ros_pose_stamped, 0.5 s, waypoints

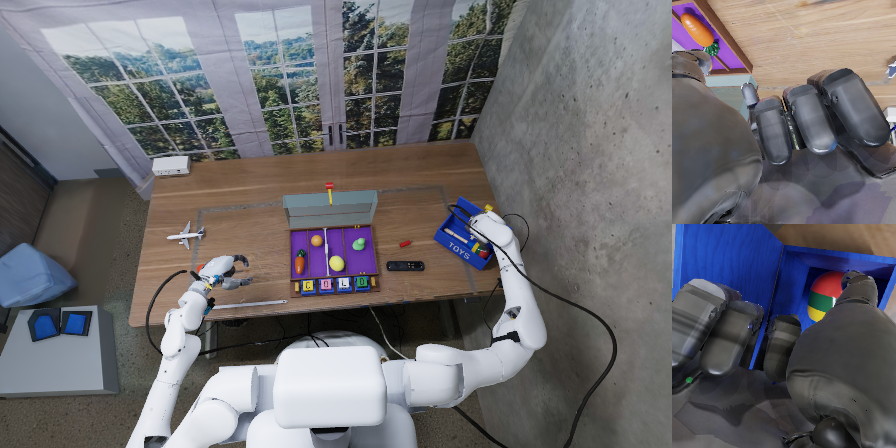R 545 -567 97, -19 -68 -71, -95 -4 30, 61, tips -52 -133 243, -49 -205 243, -15 -141 140, 8 -146 132, 23 -149 128. L 384 281 190, 15 -40 -90, 94 35 0, 39, tips -65 136 233, -64 183 232, -27 144 136, -6 144 133, 13 147 129. Camera -112 -8 1353, 51 0 -86, 0 -100 0
right_pose: {position: {x: 0.5451, y: -0.5670, z: 0.0967}, orientation: {x: 0.703, y: -0.600, z: 0.157, w: 0.347}}
right_gripper: {position: 0.0606}
right_thumb: {thumb_x: -0.0517, thumb_y: -0.1330, thumb_z: 0.2433}
right_index: {index_x: -0.0489, index_y: -0.2050, index_z: 0.2435}
right_middle: {middle_x: -0.0146, middle_y: -0.1406, middle_z: 0.1399}
right_ring: {ring_x: 0.0083, ring_y: -0.1459, ring_z: 0.1319}
right_little: {little_x: 0.0231, little_y: -0.1491, little_z: 0.1283}
left_pose: {position: {x: 0.3840, y: 0.2810, z: 0.1903}, orientation: {x: 0.558, y: 0.800, z: -0.123, w: 0.180}}
left_gripper: {position: 0.0392}
left_thumb: {thumb_x: -0.0646, thumb_y: 0.1363, thumb_z: 0.2329}
left_index: {index_x: -0.0636, index_y: 0.1829, index_z: 0.2324}
left_middle: {middle_x: -0.0273, middle_y: 0.1439, middle_z: 0.1362}
left_ring: {ring_x: -0.0055, ring_y: 0.1436, ring_z: 0.1334}
left_little: {little_x: 0.0132, little_y: 0.1467, little_z: 0.1289}

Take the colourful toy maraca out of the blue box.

right_pose: {position: {x: 0.5446, y: -0.5758, z: 0.0485}, orientation: {x: 0.704, y: -0.599, z: 0.154, w: 0.350}}
right_gripper: {position: 0.0686}
right_thumb: {thumb_x: -0.0528, thumb_y: -0.1306, thumb_z: 0.2433}
right_index: {index_x: -0.0497, index_y: -0.2072, index_z: 0.2434}
left_pose: {position: {x: 0.3839, y: 0.2808, z: 0.1903}, orientation: {x: 0.559, y: 0.800, z: -0.123, w: 0.180}}
left_gripper: {position: 0.0424}
left_thumb: {thumb_x: -0.0644, thumb_y: 0.1367, thumb_z: 0.2328}
left_index: {index_x: -0.0634, index_y: 0.1824, index_z: 0.2323}
